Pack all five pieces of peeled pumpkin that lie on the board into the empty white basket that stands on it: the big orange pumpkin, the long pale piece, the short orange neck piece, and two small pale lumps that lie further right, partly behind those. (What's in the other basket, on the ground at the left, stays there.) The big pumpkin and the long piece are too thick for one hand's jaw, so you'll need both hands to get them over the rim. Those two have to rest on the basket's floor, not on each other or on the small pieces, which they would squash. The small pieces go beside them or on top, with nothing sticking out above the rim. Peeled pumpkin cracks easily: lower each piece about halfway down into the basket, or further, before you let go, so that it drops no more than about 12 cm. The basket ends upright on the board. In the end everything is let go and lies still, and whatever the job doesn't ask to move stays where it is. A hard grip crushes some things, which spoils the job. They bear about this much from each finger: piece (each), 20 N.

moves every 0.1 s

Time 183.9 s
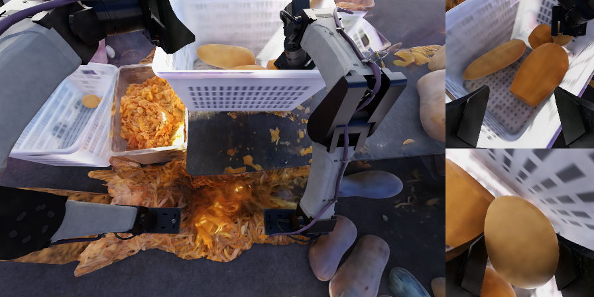C571 R567615366549578537563497422071 L475558350577523559562496421086

R492491502504503499500
R492494502503503499500
R492497502502503499500
R492500502501503499500
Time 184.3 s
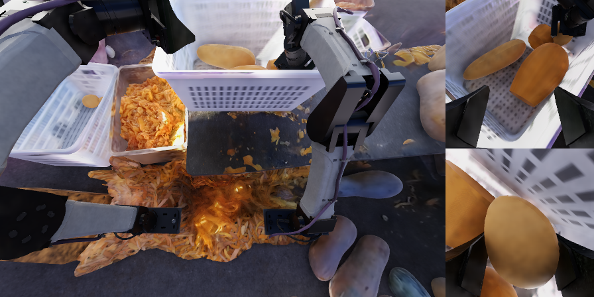C571 R567615366550579537561498421071 L475558350577523559562496421086

R491502501
R491502501
R491502501
R491502501
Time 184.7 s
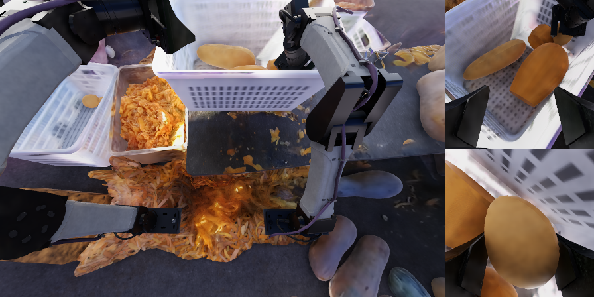C571 R567615366551578536561497421071 L475558350577523559562496421086

R491502501
R492502501
R492502501
R493502502
